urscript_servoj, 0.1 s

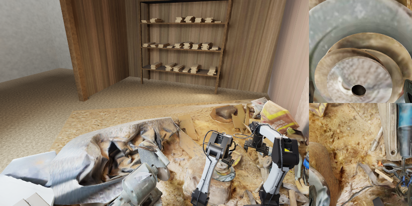R joints -9 89 77 -67 10 26, 306 -272 183, 17 -20 -97, -59 -81 6, 97. L joints -38 121 92 -53 0 6, 337 -71 60, 10 -8 -99, -69 -72 -1, 97. Camera -621 455 998, 91 -3 -41, -3 -100 0
servoj([-0.1521, 1.5468, 1.3516, -1.1715, 0.1714, 0.4494]) # right
rq_move(2) # right
servoj([-0.6631, 2.1138, 1.5976, -0.9288, -0.0014, 0.0997]) # left
rq_move(2) # left

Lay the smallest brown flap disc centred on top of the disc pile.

rq_move(0) # right
servoj([-0.6519, 2.1204, 1.6105, -0.9604, 0.0033, 0.1185]) # left
rq_move(0) # left
